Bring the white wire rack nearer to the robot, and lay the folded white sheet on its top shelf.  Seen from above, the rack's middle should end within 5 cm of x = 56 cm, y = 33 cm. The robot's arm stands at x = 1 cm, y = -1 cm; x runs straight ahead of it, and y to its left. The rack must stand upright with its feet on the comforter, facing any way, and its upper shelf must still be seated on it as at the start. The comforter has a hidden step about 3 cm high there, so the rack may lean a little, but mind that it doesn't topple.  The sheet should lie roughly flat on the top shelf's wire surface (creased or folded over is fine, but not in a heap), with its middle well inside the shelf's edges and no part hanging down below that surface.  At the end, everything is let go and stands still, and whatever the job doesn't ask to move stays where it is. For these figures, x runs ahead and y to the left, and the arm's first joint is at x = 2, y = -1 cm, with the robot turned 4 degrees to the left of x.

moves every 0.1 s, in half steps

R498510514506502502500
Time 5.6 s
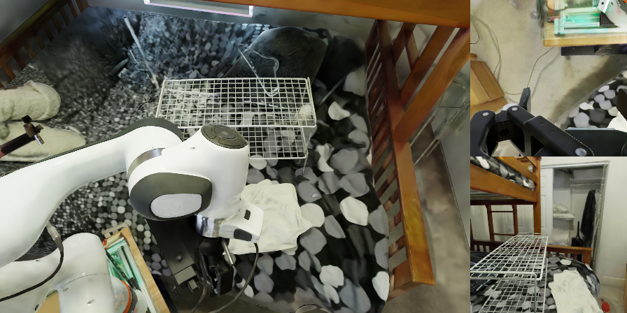C554 R479664291486593467448522583088e377611278

R493518526512502504500
R484544563528506509500
R479566591540508511500
R474586615550512514493
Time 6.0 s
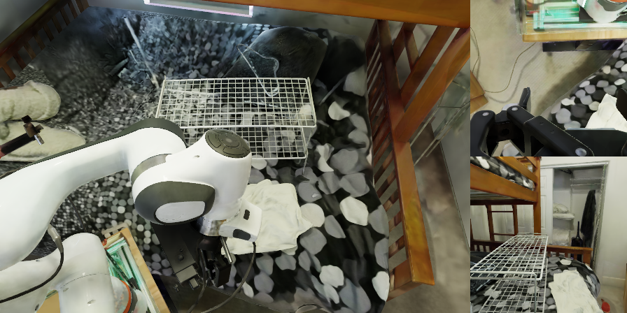C554 R476669300481596480449508585087e377611277

R472594627555514516493
R469598631557514518492
R469598633557516518500
R467598633557516518495
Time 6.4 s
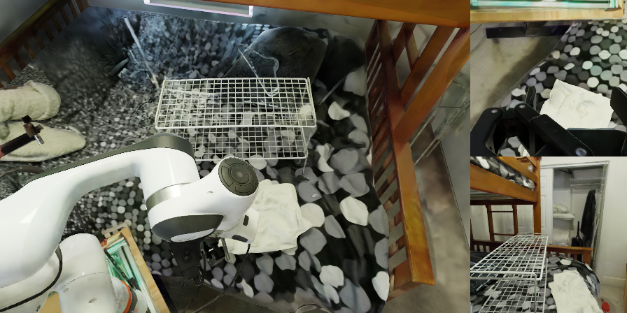C554 R472683320472596509454479586078e379611275

R467596633557516518500
R465596633559516518495
R465594633559514516500
R465594631559514516495
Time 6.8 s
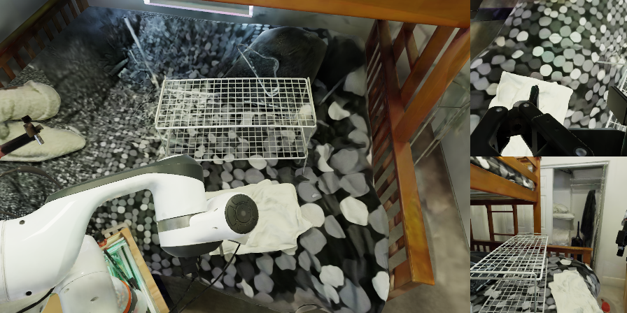C554 R467697340465586538464450579073e383610272

R467594631559512516500
R468594629559512518493
R470596629559512518500
R474598627557512518495
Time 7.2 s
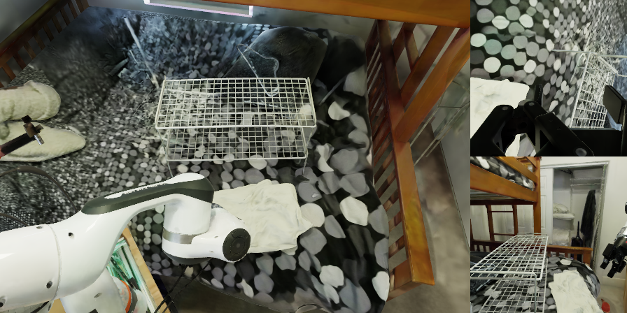C554 R461709361460565565475425560066e394608272

R476600625555514518500
R478602623553514516495
R480606623551512516500
R480608625550512514500
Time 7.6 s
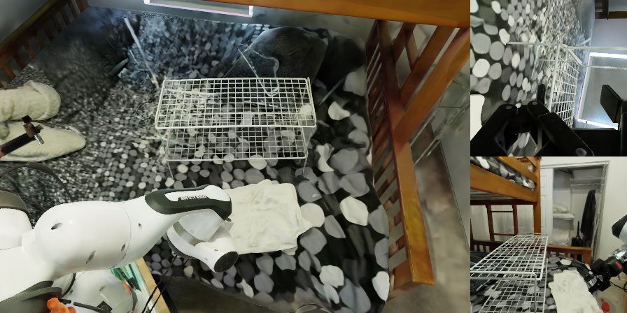C554 R454720380460538584488407536061e414605285

R479606631550510512500
R486600626546510510500
R488596620542508507500
R488584602534506507500
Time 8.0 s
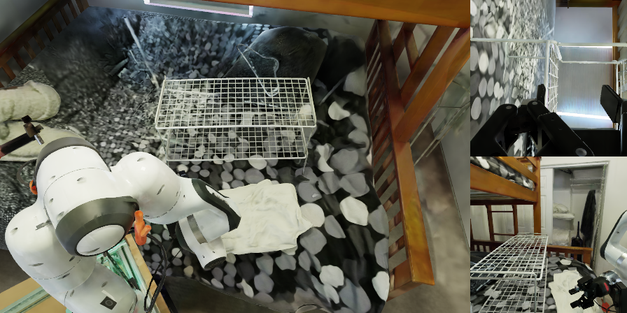C554 R448731398463514592496401513061e432610315

R489570588530504505500
R496550564522504503500
R502532546518504503500
R507514528512504500500
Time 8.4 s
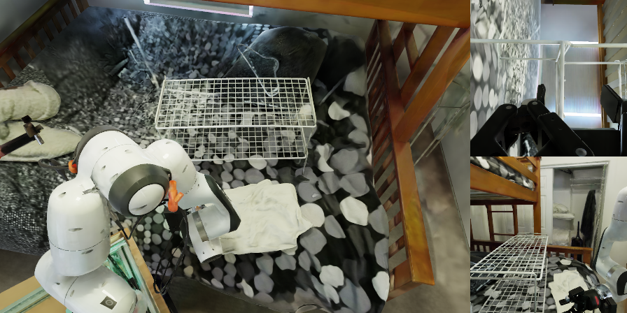C554 R445740407464504593499400504061e440621333

R509502516510502498500
R510494510506502498500
R510492506506502498500
R508492504506504498500
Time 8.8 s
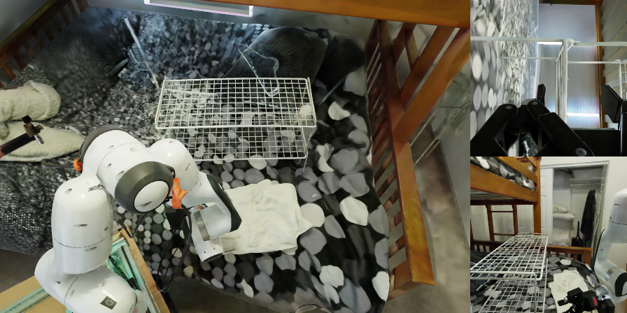C554 R446740408464503593499400503061e441623335

R506492504506504500500
R506494502
R504498500
hold
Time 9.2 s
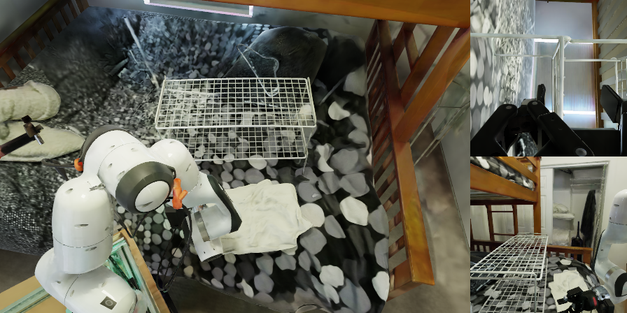C554 R447739408465501594499400501061e442623335

hold
hold
hold
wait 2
R494502514
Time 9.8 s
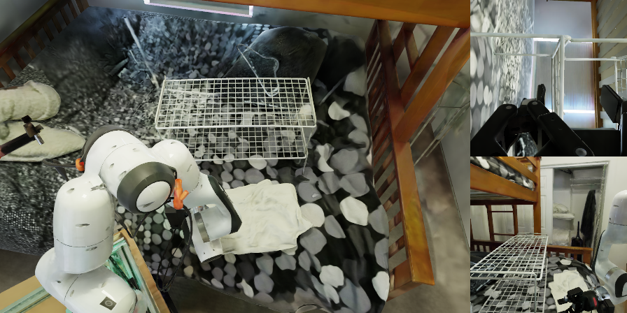C554 R447740408466501594499400500061e442623335

R489504526498498500500
R476510547
R468518565
R461522575494496500500
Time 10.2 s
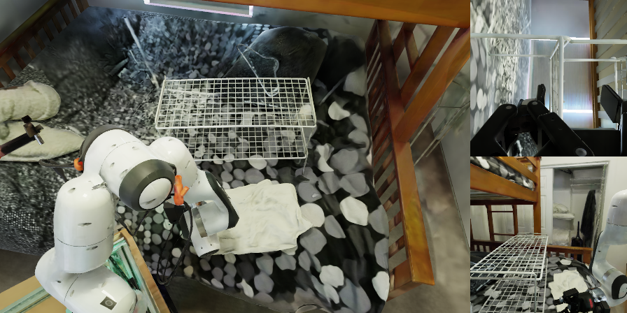C554 R444739414466499594499400499061e441624337

R461524575492496500500
R468522567492496500500
R476518557492496502500
R484514545492498502500
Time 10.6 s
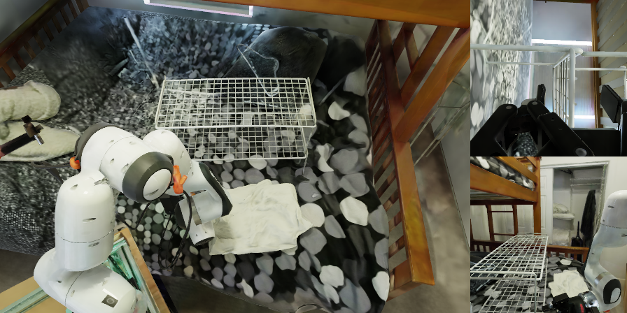C554 R439741424465499594499400499061e439625340

R491512536494498502500
R493510526494498502500
R495510520492498502500
R498512514492498502460
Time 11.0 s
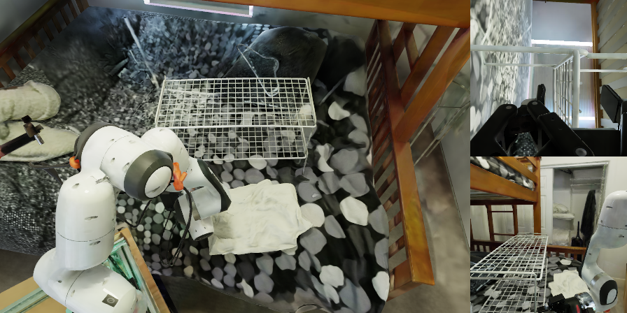C554 R438741427465499594499400499059e438626342

R498510510492498502460
R498508508492500502460
R496508506492500502460
R496508506494498502462
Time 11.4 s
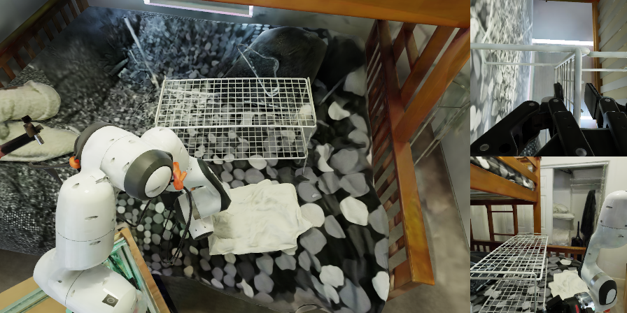C554 R438741428465500594498400499024e438626342

R494508504494498502472
R496506504494498502482
R498508502494498502491
R498510500494500500493
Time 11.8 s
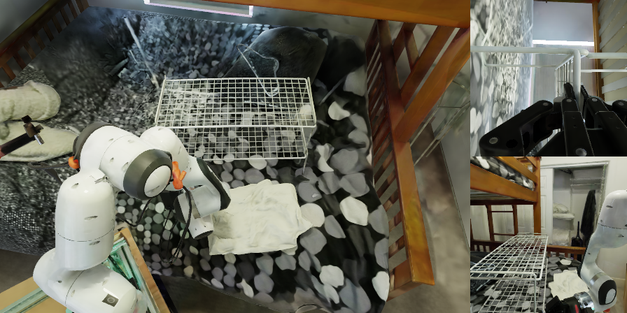C554 R438741428465500594500400500008e438626342

R498508500496500500493
R498508500496500500493
R498508500
R498508500
R498508500
R498508500
R498508500
R498508500
R498508500
R498508500
R498508500
R498508500
R498508500
R498508500
R498508500
R498508500
R498508500
R498508500
R498508500
R508486496498498504493
R516464495502498510493
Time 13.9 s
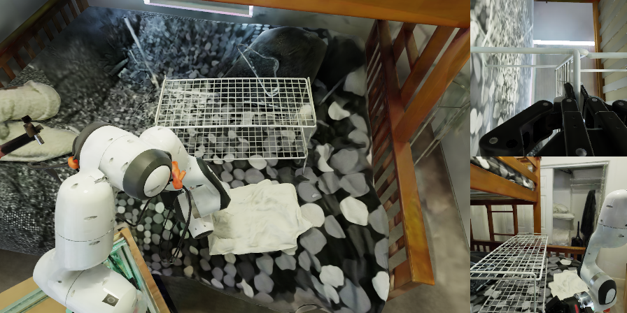C554 R438741428465500594501400501008e437626342

R524444487504498514493
R533424477507498518493
R530422445510492514493
R525418419510486514493
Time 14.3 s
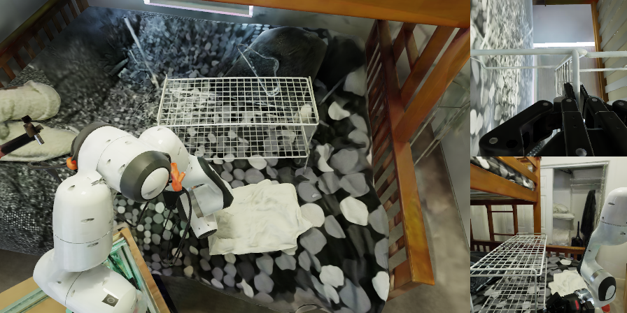C554 R440739426462501592505400503008e438624340

R519422425512488512493
R513428414512488512493
R508434398512486510492
R504440398510486510492
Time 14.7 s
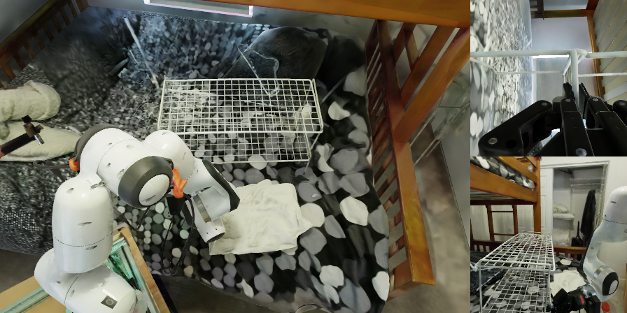C554 R441737420455500589506400503010e440623337

R502442380510484510491
R498444370510484510490
R496442388510488508488
R492444388512488508486
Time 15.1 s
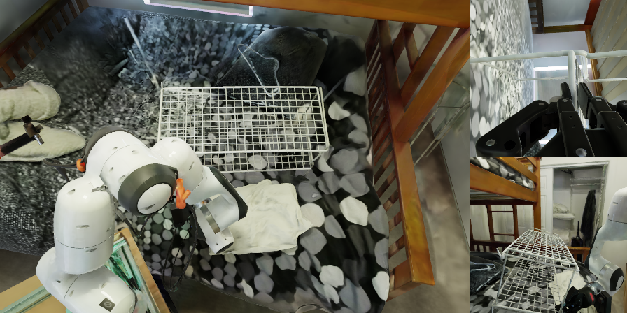C554 R442736407448499586508400504013e443623334

R487450402512488506486
R483458417512486504489
R500500500500500500492
R500500500500500500492
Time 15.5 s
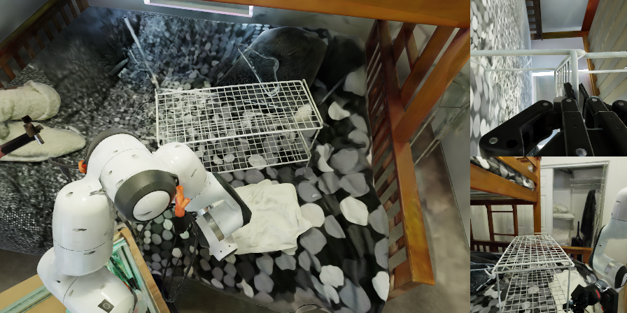C554 R443734402446498584508400503008e444622331

R500498510500502500493
R500498506
R502498506
R502498506
R510480502506502502493
R518464501510502504493
R525460481510498504493
R531456463510492506493
R534460445510488506493
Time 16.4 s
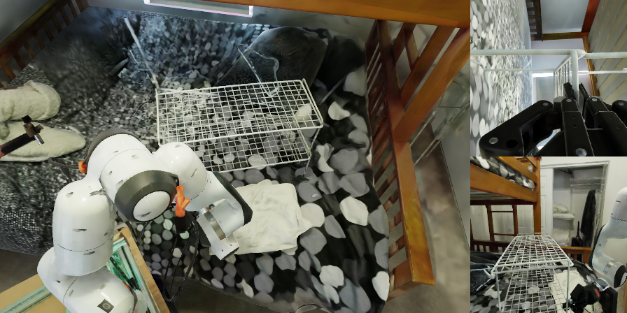C554 R443734402445499584507400503008e444622331

R532464437510486506493
R526468441512488506493
R520474455510492504493
R515482467510496502493
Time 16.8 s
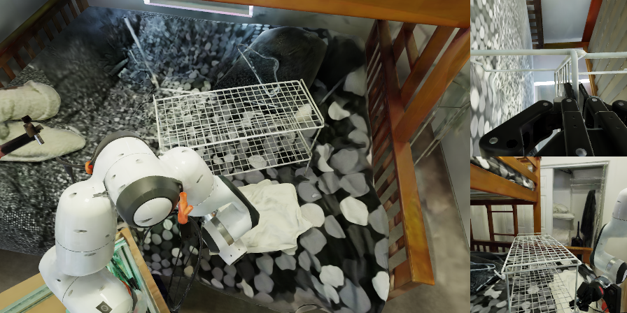C554 R445733395440499580507400504008e447622329

R511486472510498500493
R509486476510498500493
R507492474508498498493
R505498474508498496493
R503502472508498496493
R501506472508498494493
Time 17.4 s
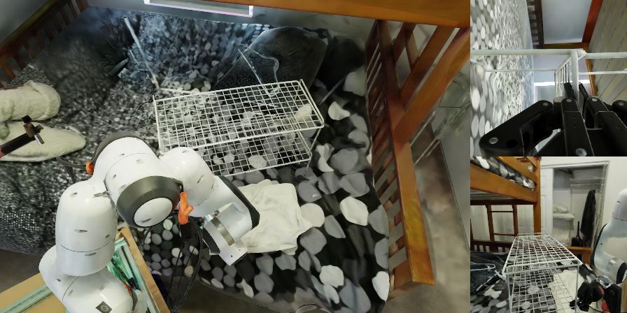C554 R445734394440499580507400504008e447622329

R501506472506498494493
R501506472506498496493
R501504474506498496493
R501504474506498496493
R501504474506498496493
